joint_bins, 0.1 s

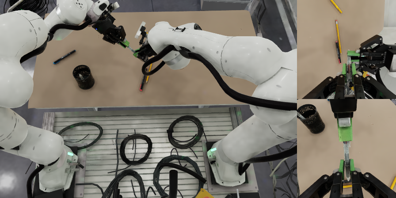R joints 32 -5 12 -138 79 161 -94, 422 13 142, 24 67 -70, 94 -34 0, 10. L joints -18 -1 -4 -122 -50 113 22, 440 66 185, -24 -66 -71, -23 -67 71, 9. Camera -227 -4 1049, 41 -3 -91, -3 -100 1

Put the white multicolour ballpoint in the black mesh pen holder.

128 128 128 128 128 128 128 11 128 128 128 128 128 128 128 0
